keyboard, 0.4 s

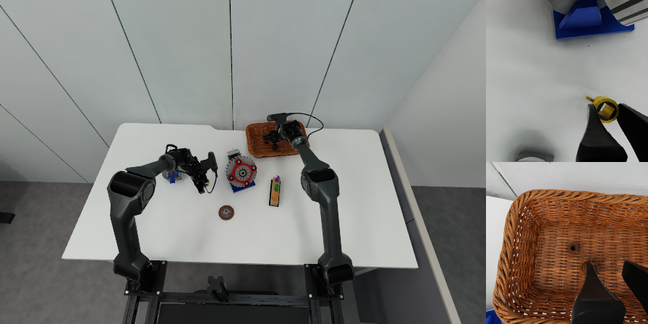R 174 921 704, -9 86 50, 98 -1 20, 37. L -146 947 487, 25 96 8, 27 0 -96, 28. Camera 1014, 1 85 52, 100 -2 0

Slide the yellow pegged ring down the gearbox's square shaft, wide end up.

R> a23 r34 s71 k2 q6 l2 L> a49 r26 w19 k1 q39 l1 x28
